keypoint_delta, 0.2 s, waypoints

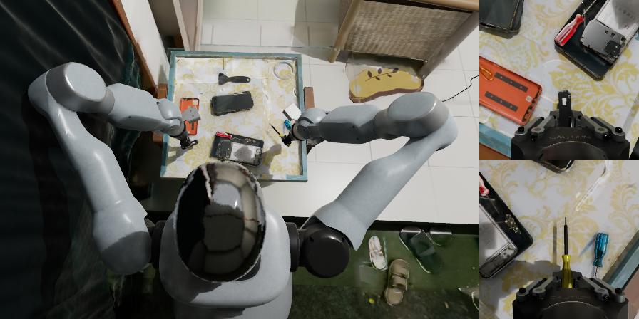R 184 1234 468, -15 97 19, 79 0 62, 14. L -185 1231 450, 11 99 6, 41 1 -91, 18. Camera 1278, 1 95 30, 100 -1 0

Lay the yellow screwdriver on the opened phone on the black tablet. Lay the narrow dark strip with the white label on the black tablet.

R501486499510501508488501491 L559484489493500509515500479
